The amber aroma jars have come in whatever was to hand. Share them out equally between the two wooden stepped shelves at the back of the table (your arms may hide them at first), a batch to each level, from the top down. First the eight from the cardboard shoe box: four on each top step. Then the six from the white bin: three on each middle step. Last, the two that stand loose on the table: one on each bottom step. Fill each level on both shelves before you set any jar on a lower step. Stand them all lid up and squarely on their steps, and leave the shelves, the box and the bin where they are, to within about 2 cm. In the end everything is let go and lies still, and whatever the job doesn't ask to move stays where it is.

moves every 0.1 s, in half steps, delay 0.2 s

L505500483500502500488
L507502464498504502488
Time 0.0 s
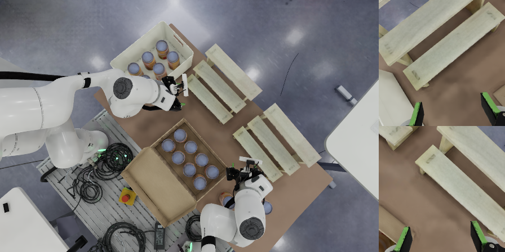C582 R565732236519587546598484491088e516622113 L497728315550584519523508403088e370625263

L516502417495508507490
L521502390494514509500
L526500366492520512500
L527504368493520514500
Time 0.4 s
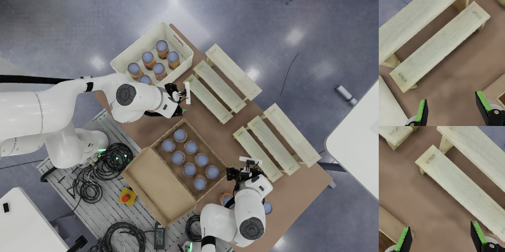C582 R565732236519587546598484491088e516622113 L500729300548587514516507402076e370625262

L528504366493522516500
L532504363493522516500
L527504380494518513500
L524504397496512511500
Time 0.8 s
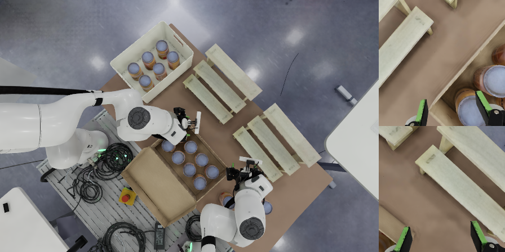C582 R565732236519587546598484491088e516622113 L505730271539592502499502400076e373625262

L515502432497506507500
L510500457499504504500
L504500487
L501500494
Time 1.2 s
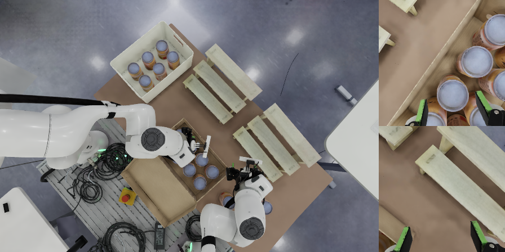C582 R565732236519587546598484491088e516622113 L509731255534594498493500400076e378625262

hold
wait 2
L498516502
L499532504
L501554504
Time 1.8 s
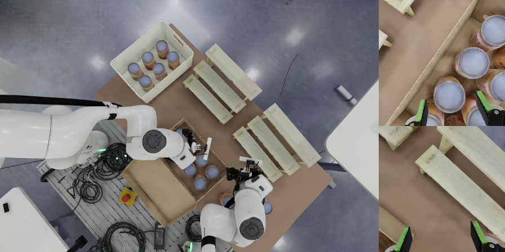C582 R565732236519587546598484491088e516622113 L509732255534594498493500400076e380625262

L503564504
L502550502
L502530500
L502508500502500498468
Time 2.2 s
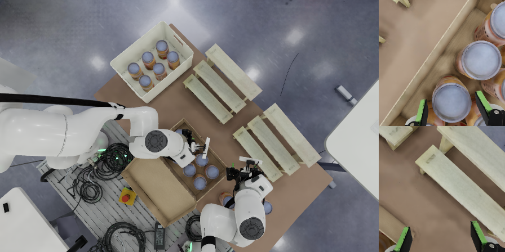C582 R565732236519587546598484491088e516622113 L508744255534594497493500400076e385626263

L500504500502500500468
L500502500500500500472
L500498500500500500480
L500480500500500500481
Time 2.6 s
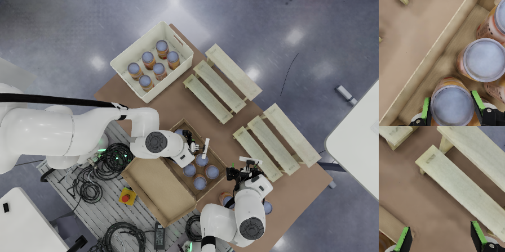C582 R565732236519587546598484491088e516622113 L509745255534594498493501400064e386626263

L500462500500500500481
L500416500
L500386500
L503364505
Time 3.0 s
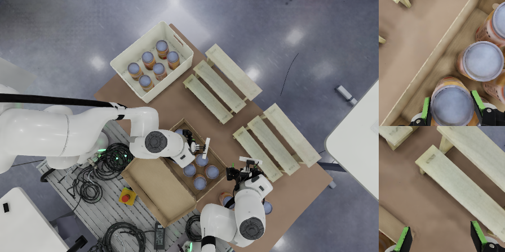C582 R565732236519587546598484491088e516622113 L509737255534594498493501400064e381626262

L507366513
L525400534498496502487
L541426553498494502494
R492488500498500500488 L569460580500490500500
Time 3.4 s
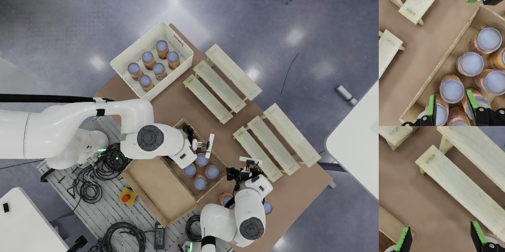C582 R565732236519587546598484491088e516622113 L511710258535594499494501400043e373625261

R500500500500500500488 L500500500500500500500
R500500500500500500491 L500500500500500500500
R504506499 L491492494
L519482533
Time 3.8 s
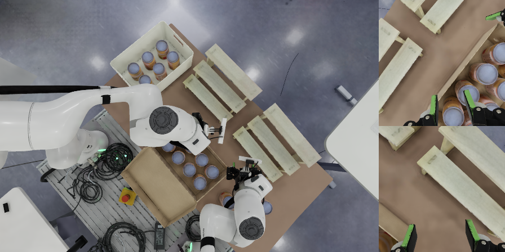C582 R565731236519587545598484491075e516622113 L515707262534594499497500400044e378625263

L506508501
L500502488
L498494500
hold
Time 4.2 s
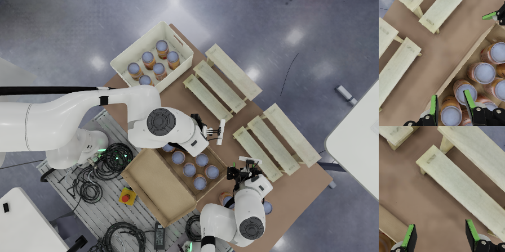C582 R565731236519587545598484491075e516622113 L517705266535594500498500400044e377625262

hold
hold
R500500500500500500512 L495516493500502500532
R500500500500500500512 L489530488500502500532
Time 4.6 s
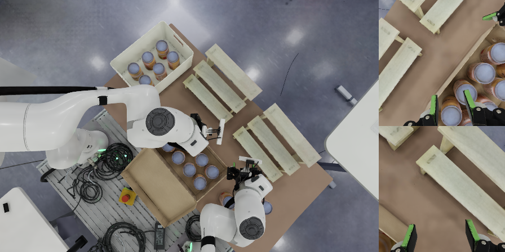C582 R565731236519587545598484491075e516622113 L517705267535594500498500400044e376625262

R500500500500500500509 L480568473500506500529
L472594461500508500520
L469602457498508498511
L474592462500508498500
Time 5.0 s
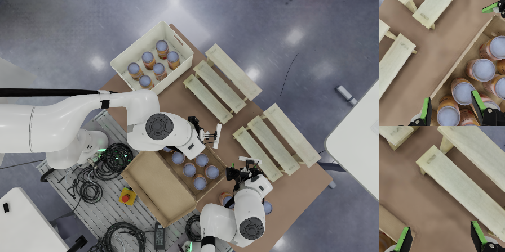C582 R565731236519587545598484491088e516622113 L513718262533594499494501400074e377625262

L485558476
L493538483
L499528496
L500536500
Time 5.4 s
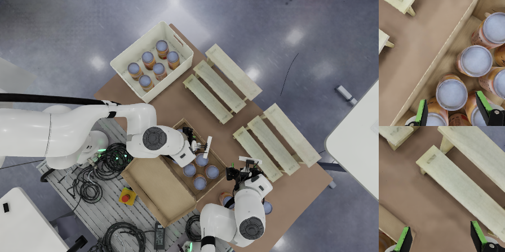C582 R565731236519587545598484491088e516622113 L509732256534594497490501400076e379625262

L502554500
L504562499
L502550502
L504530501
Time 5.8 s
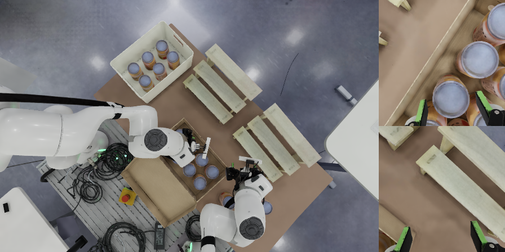C582 R565731236519587545598484491088e516622113 L508742256533594497490501400076e384626263

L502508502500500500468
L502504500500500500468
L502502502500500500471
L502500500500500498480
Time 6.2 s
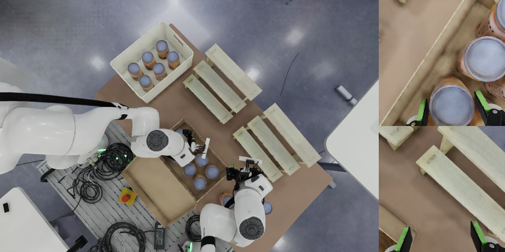C582 R565731236519587545598484491088e516622113 L509746256534594497490501400064e387626263

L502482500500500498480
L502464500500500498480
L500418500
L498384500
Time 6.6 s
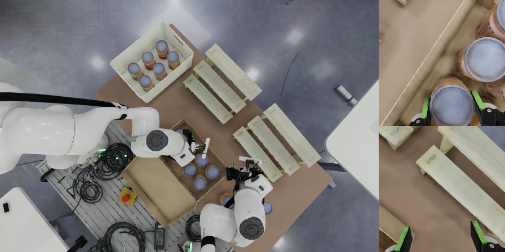C582 R565731236519587545598484491088e516622113 L509743256534594497490501400064e384626263

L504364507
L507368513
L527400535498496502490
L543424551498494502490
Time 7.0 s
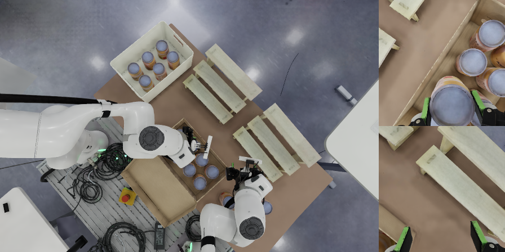C582 R565731236519587545598484491087e516622113 L510717257535594498490501400064e375625261

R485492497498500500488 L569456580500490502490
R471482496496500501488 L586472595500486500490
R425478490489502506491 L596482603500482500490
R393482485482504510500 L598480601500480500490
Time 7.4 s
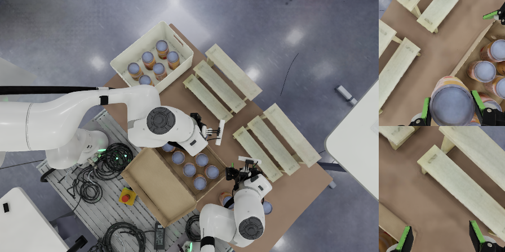C582 R562730236518588544598484491075e514623111 L522706272534594500498500400064e382626264

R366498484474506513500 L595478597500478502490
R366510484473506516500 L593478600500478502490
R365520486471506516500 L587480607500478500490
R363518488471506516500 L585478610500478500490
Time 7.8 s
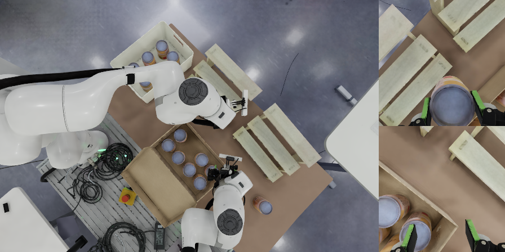C582 R537729232512595528599491490075e509624106 L541703294534594505514500401064e401630271

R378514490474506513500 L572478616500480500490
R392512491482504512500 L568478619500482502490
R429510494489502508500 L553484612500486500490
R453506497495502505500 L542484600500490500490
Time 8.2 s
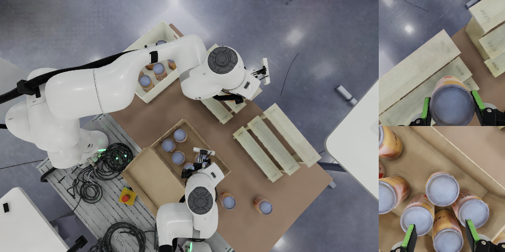C582 R511732229503599511599498487075e509623110 L556700318533594510529500404064e417639279

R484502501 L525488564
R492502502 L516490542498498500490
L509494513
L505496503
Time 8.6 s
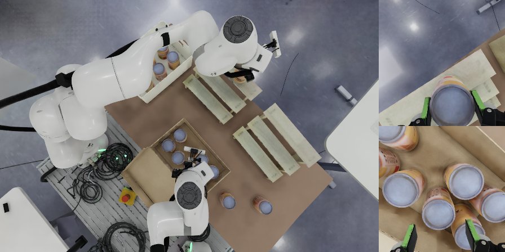C582 R506733228502600509599500487075e509623111 L562698333532594512534500406064e427647285

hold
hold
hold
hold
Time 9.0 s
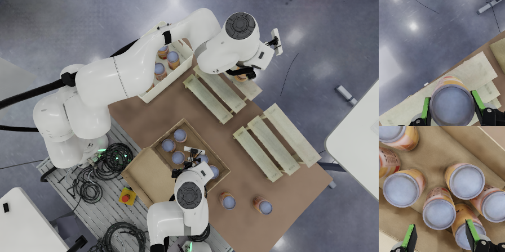C582 R505733228501600508599500486075e509623112 L562697334532594511534500406064e428649286

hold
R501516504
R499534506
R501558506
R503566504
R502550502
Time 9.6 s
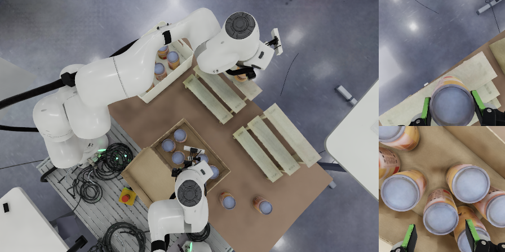C582 R505739229500600508599501487075e510623116 L562697334532594511534500406064e428648286

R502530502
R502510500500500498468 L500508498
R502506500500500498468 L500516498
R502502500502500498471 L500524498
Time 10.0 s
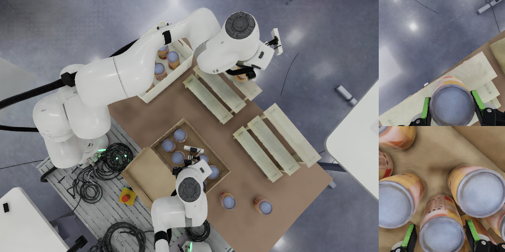C582 R505747229501600508599500487072e512623121 L562698334532594511534500406064e428648286

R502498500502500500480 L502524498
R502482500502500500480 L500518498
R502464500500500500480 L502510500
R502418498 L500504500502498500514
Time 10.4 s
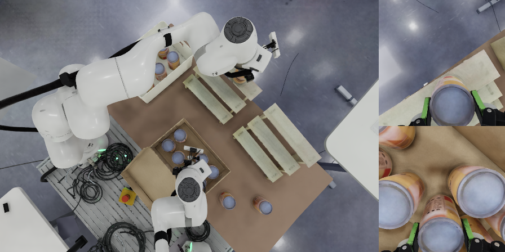C582 R505747229501600509599500487064e511623119 L562702333532594511533500406064e428648286

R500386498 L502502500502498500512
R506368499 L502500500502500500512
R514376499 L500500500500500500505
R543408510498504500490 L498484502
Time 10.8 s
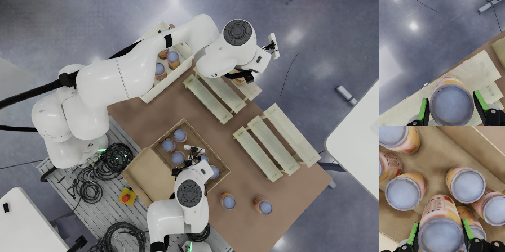C582 R505726229501600509599500487064e509623112 L562703333532594512534500406076e428648285

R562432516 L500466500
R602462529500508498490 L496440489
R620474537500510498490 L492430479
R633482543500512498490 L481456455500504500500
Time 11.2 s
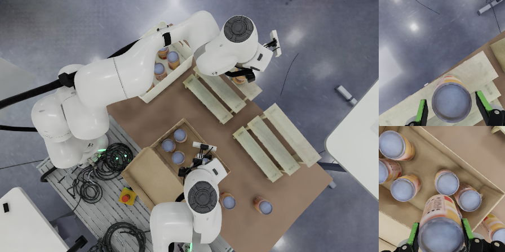C582 R518711233501600509599500483064e510623110 L562696333532594512534500406076e426647285

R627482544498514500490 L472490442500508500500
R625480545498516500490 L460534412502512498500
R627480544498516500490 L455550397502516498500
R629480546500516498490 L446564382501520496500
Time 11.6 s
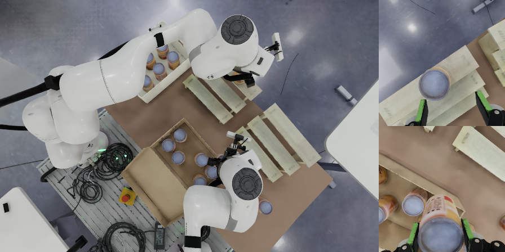C582 R545708242502600508596500472064e516623121 L557691321533594510529500404076e419640280

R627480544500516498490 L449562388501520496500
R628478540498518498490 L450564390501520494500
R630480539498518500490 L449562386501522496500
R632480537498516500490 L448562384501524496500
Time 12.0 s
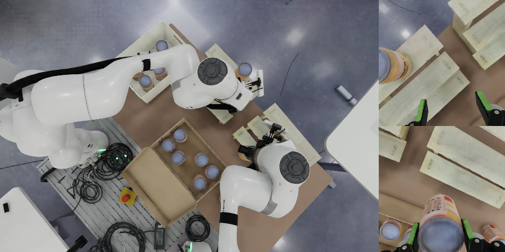C582 R572705251503600508592500461064e526625134 L546703297536593505514500401076e405632273

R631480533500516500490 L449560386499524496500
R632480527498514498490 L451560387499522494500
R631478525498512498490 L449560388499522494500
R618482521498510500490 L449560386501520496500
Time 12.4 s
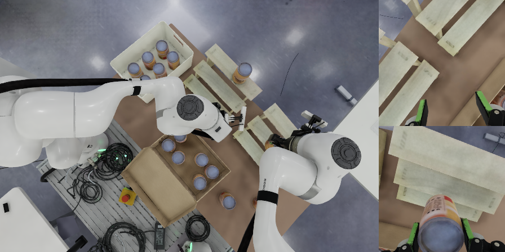C582 R600702258504600508586500450064e538631148 L536715272539592499496500400076e396628267

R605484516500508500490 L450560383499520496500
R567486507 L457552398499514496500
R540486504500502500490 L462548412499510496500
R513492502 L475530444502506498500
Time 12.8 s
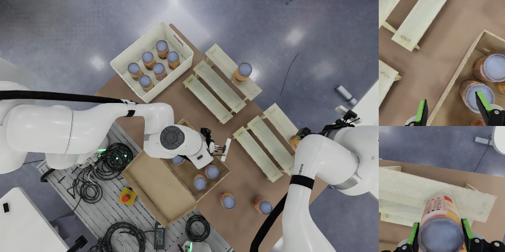C582 R621700261505600508583500445064e548638157 L526728249541591493482500402076e391627264

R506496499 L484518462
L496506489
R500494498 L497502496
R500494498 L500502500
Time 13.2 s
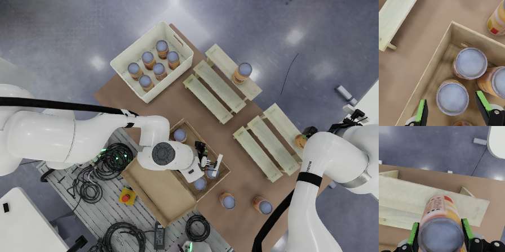C582 R623699262504600507583500445064e550641159 L522732240542591492480501402076e390627262

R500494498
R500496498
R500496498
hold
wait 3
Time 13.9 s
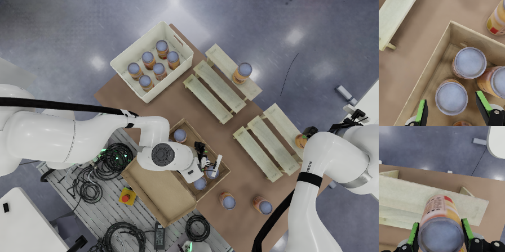C582 R623699262505600507583500445064e550641159 L522732240542591492480501402076e391627262

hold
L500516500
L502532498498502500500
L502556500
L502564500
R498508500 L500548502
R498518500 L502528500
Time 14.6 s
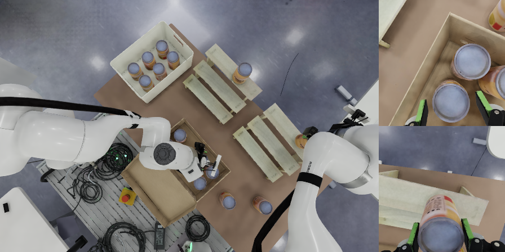C582 R623699262505600507583500445064e550641159 L522742240541591491479500402076e395628263

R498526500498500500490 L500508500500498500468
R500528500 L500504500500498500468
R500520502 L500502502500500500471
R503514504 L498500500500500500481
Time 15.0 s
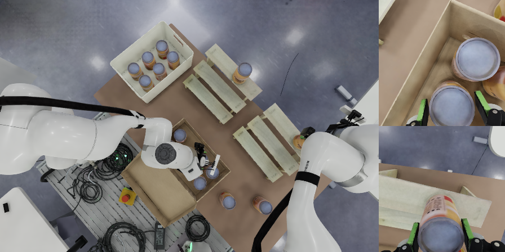C582 R622703261504600506583500445064e550641159 L522746240542590491480500402064e399629264

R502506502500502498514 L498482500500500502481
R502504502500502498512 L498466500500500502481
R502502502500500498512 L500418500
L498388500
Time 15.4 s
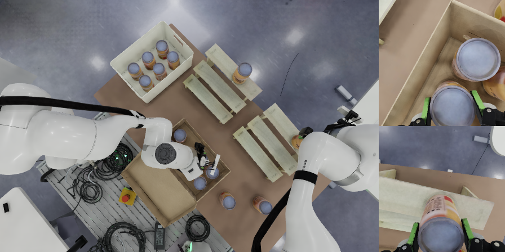C582 R622704262504600506583500444071e550641159 L522743240541591491480500402064e396628263

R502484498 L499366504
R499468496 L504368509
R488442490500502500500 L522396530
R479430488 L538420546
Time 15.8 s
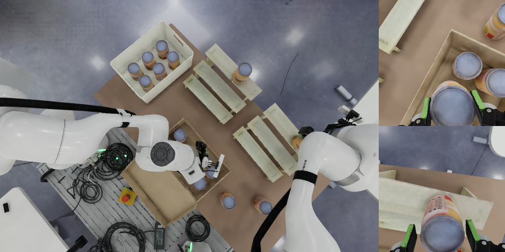C582 R622701261505600507583500444076e549640158 L523718241542591492480500402064e387626262

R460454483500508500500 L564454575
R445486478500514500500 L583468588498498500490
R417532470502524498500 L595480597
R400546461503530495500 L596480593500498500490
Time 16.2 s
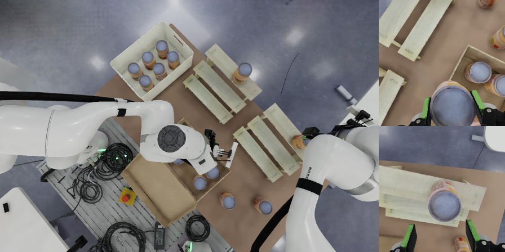C582 R615691258505600506579500439076e544635153 L534706256542591492481500402064e390627264

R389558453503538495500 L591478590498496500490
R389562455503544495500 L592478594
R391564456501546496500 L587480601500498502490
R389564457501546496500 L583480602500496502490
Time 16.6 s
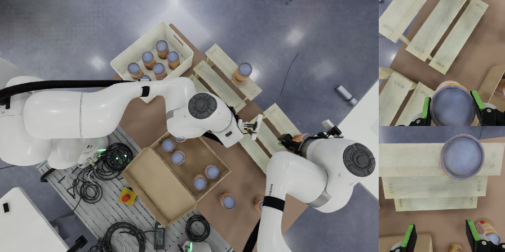C582 R593701250508599506559500419076e532627140 L554703277542590493484500401064e408633271

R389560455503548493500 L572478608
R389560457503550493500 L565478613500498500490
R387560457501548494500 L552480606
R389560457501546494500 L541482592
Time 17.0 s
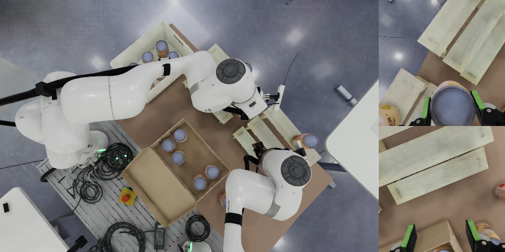C582 R569713240512599503526500404076e522623128 L569700300542591495488500401064e423642278

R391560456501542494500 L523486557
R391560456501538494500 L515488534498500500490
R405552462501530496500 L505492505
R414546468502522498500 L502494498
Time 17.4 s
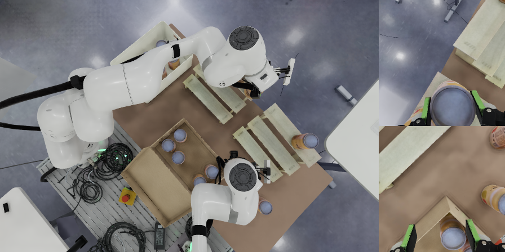C582 R546725231516599498494499400076e515622120 L575698315542591495488500401064e432651284

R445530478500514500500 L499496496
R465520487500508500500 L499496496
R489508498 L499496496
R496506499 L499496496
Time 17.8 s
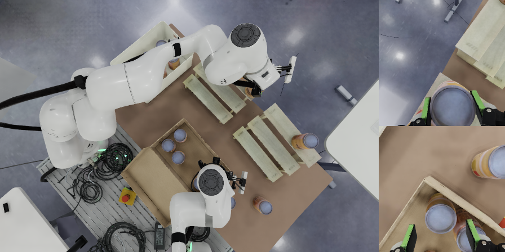C582 R533732226516599496483499402076e512623117 L575698315542591495488500401064e433652285

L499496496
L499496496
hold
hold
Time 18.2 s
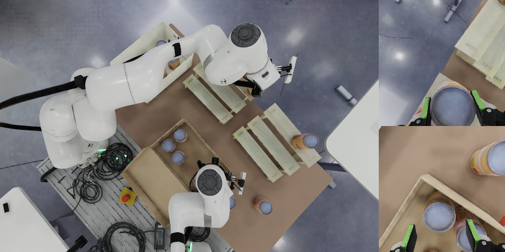C582 R532732226516599496482499402076e512623117 L575697315542591494488499401064e433652285

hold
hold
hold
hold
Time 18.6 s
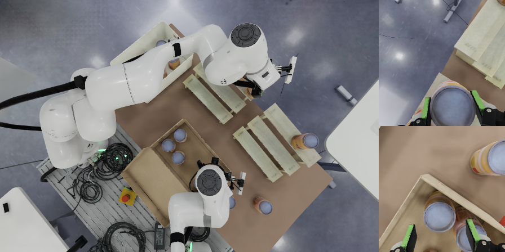C582 R532732226516599497482499402076e512623118 L575697315542591494488499401064e433652285

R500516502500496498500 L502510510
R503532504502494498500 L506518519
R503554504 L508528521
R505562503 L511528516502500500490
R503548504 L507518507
